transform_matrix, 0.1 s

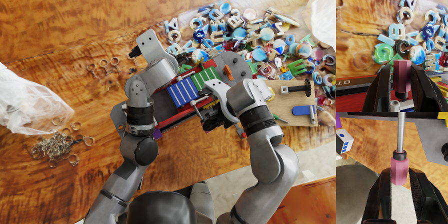R 255 -100 108, -26 43 -86, 43 -75 -50, 18. L 427 8 127, 54 -10 -83, 45 -81 39, 17. Camera 117 -2 846, 23 1 -97, 4 -100 0
right matrix: 0.864 0.433 -0.256 0.255 0.503 -0.749 0.432 -0.100 -0.004 -0.502 -0.865 0.108; gripper: 0.018
left matrix: 0.713 0.446 0.541 0.427 0.582 -0.807 -0.101 0.008 0.392 0.387 -0.835 0.127; gripper: 0.017

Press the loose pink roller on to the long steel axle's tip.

right matrix: 0.865 0.432 -0.256 0.255 0.503 -0.748 0.433 -0.099 -0.004 -0.503 -0.864 0.108; gripper: 0.000
left matrix: 0.687 0.447 0.573 0.424 0.594 -0.800 -0.088 0.004 0.419 0.401 -0.815 0.135; gripper: 0.000
